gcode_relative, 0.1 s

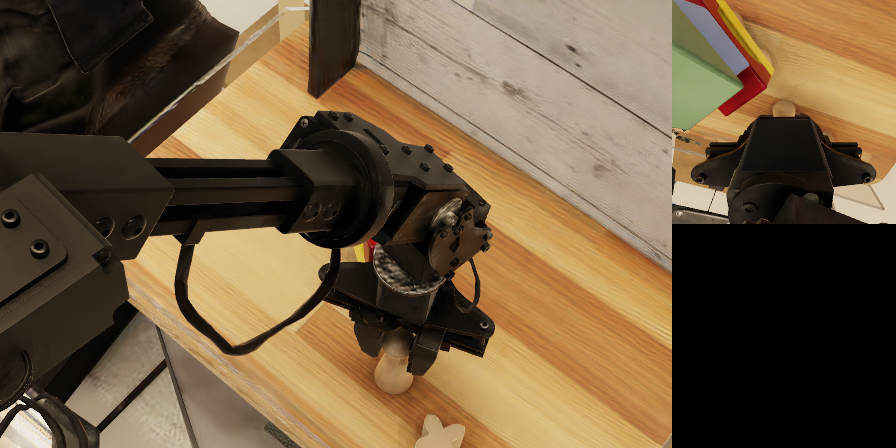R 245 -41 49, -1 1 -100, 30 -95 -1, 19. Camera 15 -179 637, 40 32 -86, 63 -78 0

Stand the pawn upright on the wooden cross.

G91 G1 X-5.0 Y-9.0 Z11.1 A-0.2 B0.4 C0.6 S5.4
